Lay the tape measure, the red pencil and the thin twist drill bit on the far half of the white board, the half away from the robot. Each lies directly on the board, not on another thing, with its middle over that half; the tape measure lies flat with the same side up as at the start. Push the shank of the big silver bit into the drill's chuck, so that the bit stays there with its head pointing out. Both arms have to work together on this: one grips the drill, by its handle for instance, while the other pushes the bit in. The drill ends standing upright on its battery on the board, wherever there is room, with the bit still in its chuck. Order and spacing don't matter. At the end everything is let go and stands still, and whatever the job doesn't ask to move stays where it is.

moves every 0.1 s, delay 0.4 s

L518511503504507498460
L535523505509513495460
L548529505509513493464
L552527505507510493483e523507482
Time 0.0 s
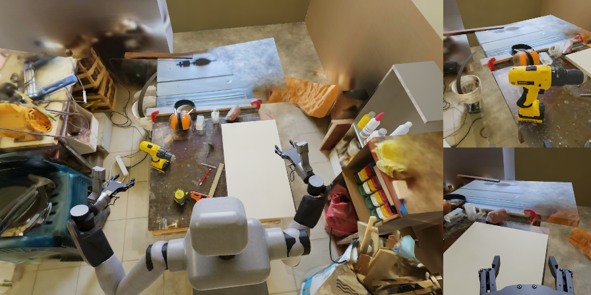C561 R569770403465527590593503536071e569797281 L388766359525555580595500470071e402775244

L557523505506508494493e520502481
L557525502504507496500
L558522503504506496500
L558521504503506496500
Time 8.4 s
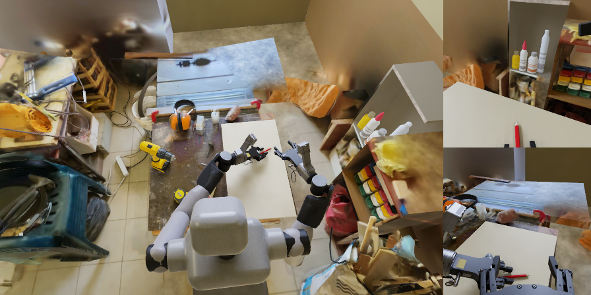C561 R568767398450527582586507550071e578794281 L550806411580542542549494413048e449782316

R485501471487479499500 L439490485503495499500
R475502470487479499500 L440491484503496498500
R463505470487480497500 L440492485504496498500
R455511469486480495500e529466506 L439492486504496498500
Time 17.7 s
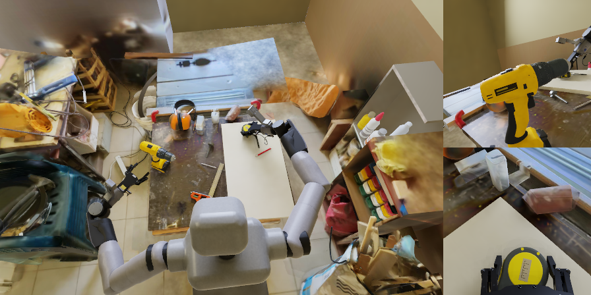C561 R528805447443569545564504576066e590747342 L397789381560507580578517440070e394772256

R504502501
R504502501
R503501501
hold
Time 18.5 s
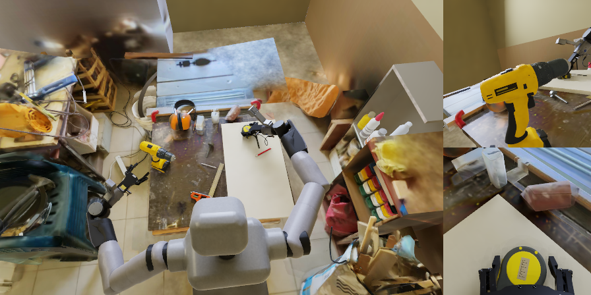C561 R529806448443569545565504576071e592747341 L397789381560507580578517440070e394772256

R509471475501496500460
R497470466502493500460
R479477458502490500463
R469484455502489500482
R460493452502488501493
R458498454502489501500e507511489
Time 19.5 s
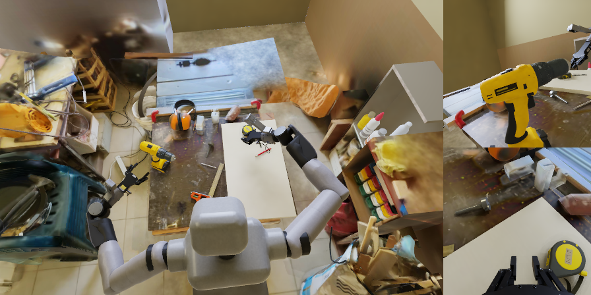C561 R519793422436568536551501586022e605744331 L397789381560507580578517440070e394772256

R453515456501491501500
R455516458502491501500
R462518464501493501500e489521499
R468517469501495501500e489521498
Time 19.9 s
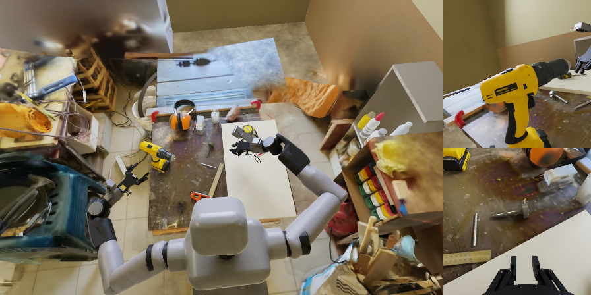C561 R503796406432567530540500592022e604749329 L397789381560507580578517440070e394772256

R481510481500497501500
R491502490
R497498497
R498498497
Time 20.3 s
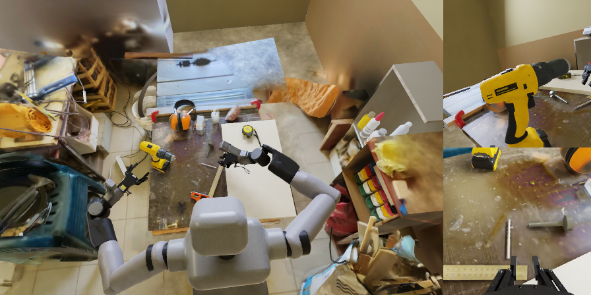C561 R489803394430566526533497595022e602754330 L397789381560507580578517440070e394772256

R498498497
R498498498
R498499498
hold
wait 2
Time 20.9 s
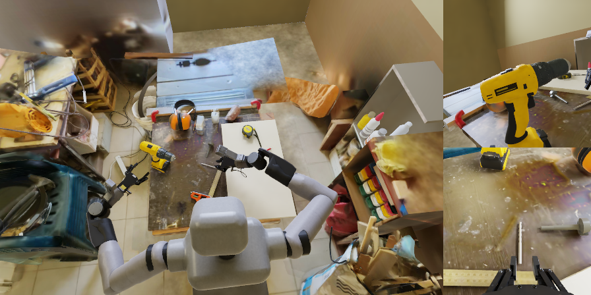C561 R487804392429566525531498595022e600757329 L397789381560507580578517440070e394772256

hold
R486509504
R472518508
R473523508
R479521507
R486517506
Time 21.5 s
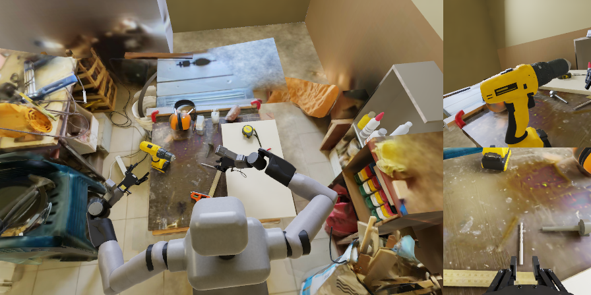C561 R485804392428565525530497595022e598758330 L397789381560507580578517440070e394772256

R489514505
R496513504
R500512502
R503509501499501499479
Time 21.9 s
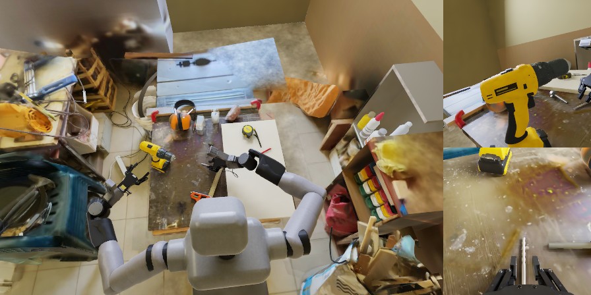C561 R475811394428565524530497595022e591762334 L397789381560507580578517440070e394772256

R502506502500501499479
R502504502500501499489
R502504501
R502504501
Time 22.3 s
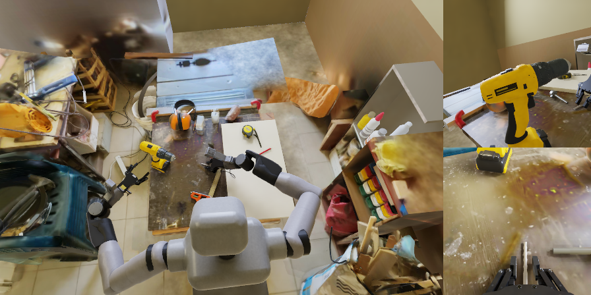C561 R473814395428565524530498595012e588763335 L397789381560507580578517440070e394772256

R502504501
R502496501
R503488501
R501474501
R498461500e502496502
R497470501e501499500
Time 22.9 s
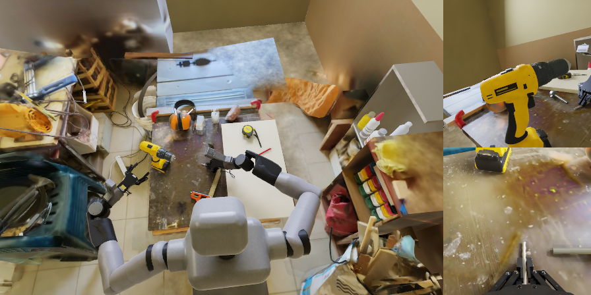C561 R473814395429566525531498595005e588763335 L397789381560507580578517440070e394772256

R497486500
R498497498
R498497498
R498496498
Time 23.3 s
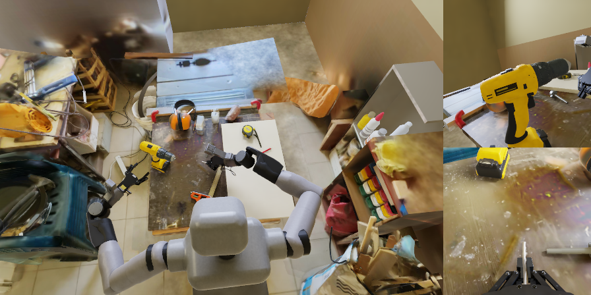C561 R474804396429566525532497595005e589761335 L397789381560507580578517440070e394772256

R498496498
R499497499
hold
hold
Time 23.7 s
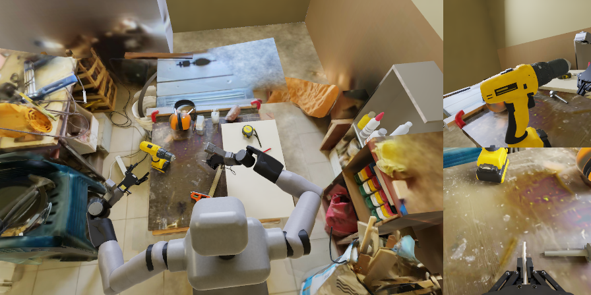C561 R474804395429566525531497595005e589761335 L397789381560507580578517440070e394772256

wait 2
R508491513499506500497
R515481525498512499497
R524477538500515500497
R528478544501516501497
R536488549500517501497
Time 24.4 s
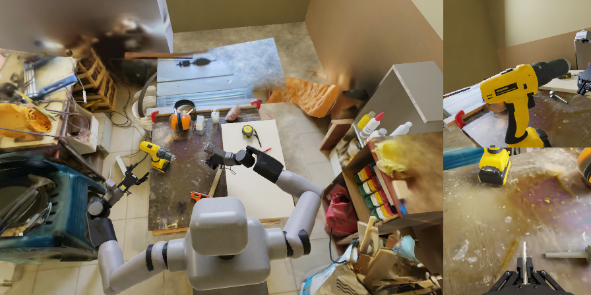C561 R475803397430566526534498594005e589761335 L397789381560507580578517440070e394772256

R538493550500517501497
R539500550500517500497
R538504549500517500497
R535512547500516500497
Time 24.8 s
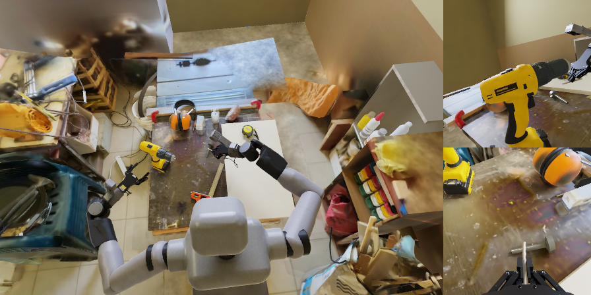C561 R485795413437566541553499585005e589761336 L397789381560507580578517440070e394772256

R533518545500515501497
R526524535500512500497
R519527525500509499497
R509525513499505499497
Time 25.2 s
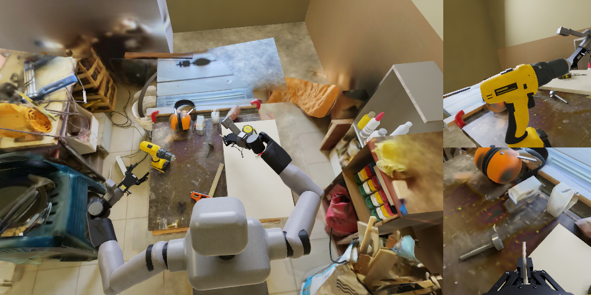C561 R500796432448565555571498570005e588761336 L397789381560507580578517440070e394772256

R505522507499503499497e491509499
R503517503e493509498
R501516500
R502511500499501500514
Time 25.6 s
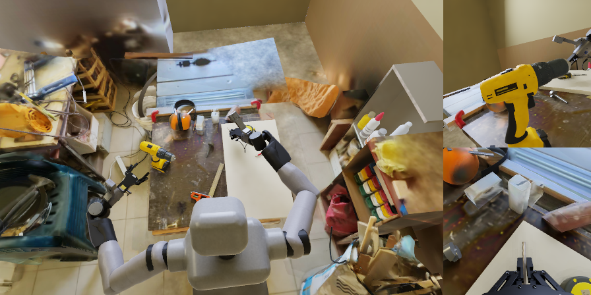C561 R507804443455565561579497561005e585763337 L397789381560507580578517440070e394772256

R502506501499501500512
R501504501499500500509
R502503501
R502502501
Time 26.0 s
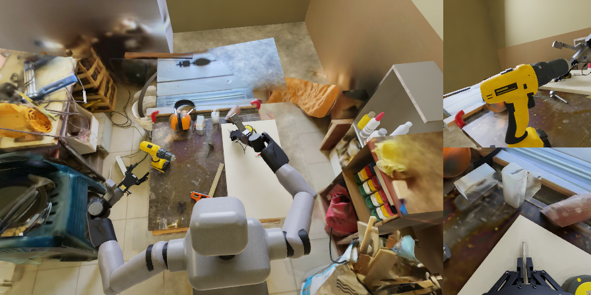C561 R508808443456565562580497560006e583765336 L397789381560507580578517440070e394772256

R502502501
R502502501
hold
hold
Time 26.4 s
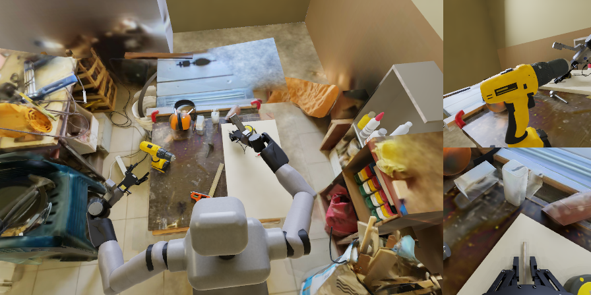C561 R508809443456566561580498560015e583765336 L397789381560507580578517440070e394772256

hold
hold
R501487488500495499516
R502474476501490498516
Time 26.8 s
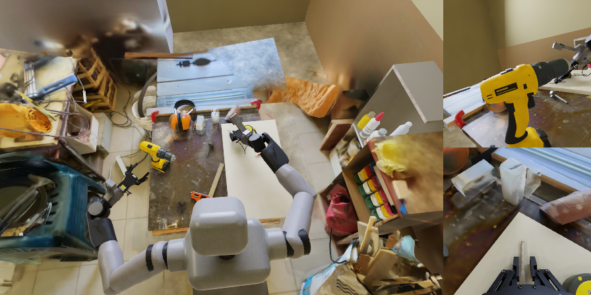C561 R508809443456566561580497560015e584765336 L397789381560507580578517440070e394772256

R488468472503483496510
R473472471504478495500
R462477473504476494500
R459481476505476495500
R458490477505476495500
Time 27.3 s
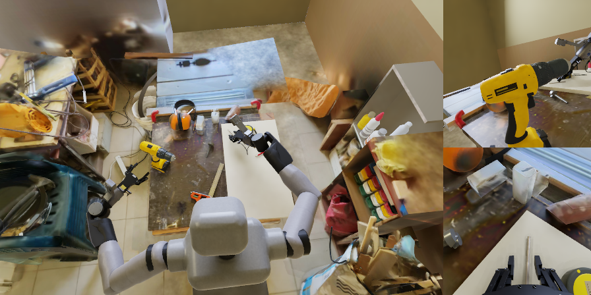C561 R507803436450567555571495570030e587761336 L397789381560507580578517440070e394772256

R461498479505477494500
R478501489503488496500e488497508
R493499498501497499500e495503502
hold
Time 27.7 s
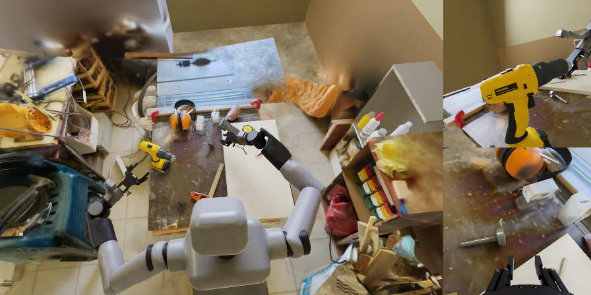C561 R491796425438568539542486590030e588755340 L397789381560507580578517440070e394772256

hold
hold
hold
L511502514
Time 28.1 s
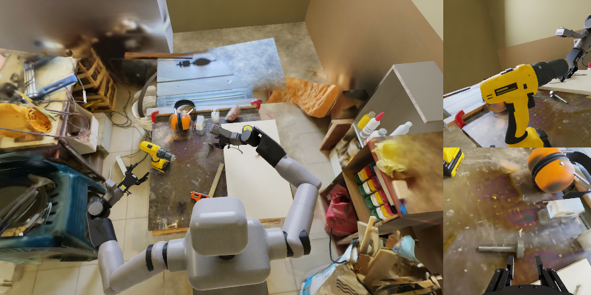C561 R486796422437569534531482593030e585753342 L397789381560507580578517440070e394773257

L523503528
R489513505 L527502531
R478526510 L524500528
R476530508 L520500525
R481525507 L518501523
R487518506 L514501518
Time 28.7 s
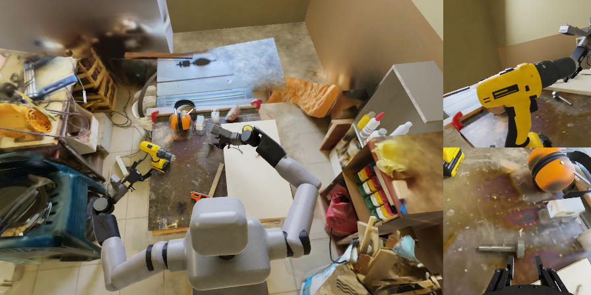C561 R484797424436569535532482593030e582754343 L403790389560507580578517440070e395775261

R490514505 L511501514
R494508503 L506501509
R497504501 L503501504
R499502501500500500470 L501502501500500500460
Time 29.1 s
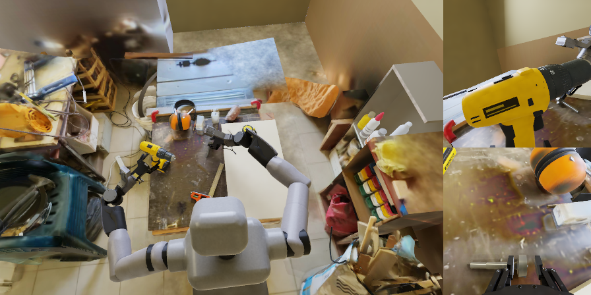C561 R476807427436569534531483593030e574756345 L410790398560507580578517440070e396777268

R500501500500500500471 L500502500499500500460
R500501500500500500483 L500501500499500500460
R500501500500500500490 L500501500500499500460
R500501499500500500490 L500501500500500500460
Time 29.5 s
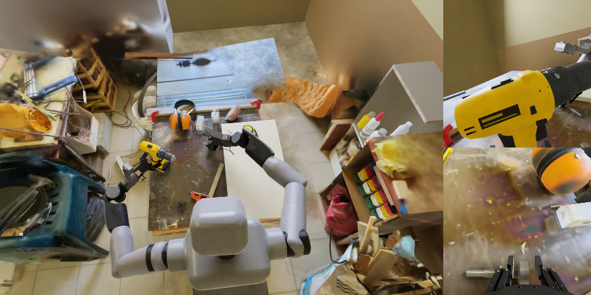C561 R475809428436569534531483593019e571757345 L412790400560506580578517440059e397778270

R500501499500500500490 L500501500500500500460
R500493500 L499493500
R500485499 L500485500
R499471500 L500471500
